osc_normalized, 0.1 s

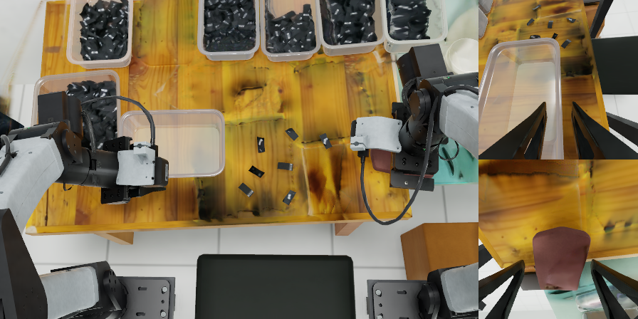R 246 -228 23, -1 -1 -100, 99 -10 -1, 98. L 204 190 47, 9 -64 -76, -99 -2 -10, 38. Camera -1 2 849, 28 6 -96, 2 -100 -6

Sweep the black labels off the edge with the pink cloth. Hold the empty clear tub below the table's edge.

[0.000, 0.000, 0.000, 0.000, 0.000, 0.000, -1.00, 0.000, 0.000, 0.000, 0.000, 0.000, 0.000, 0.23]
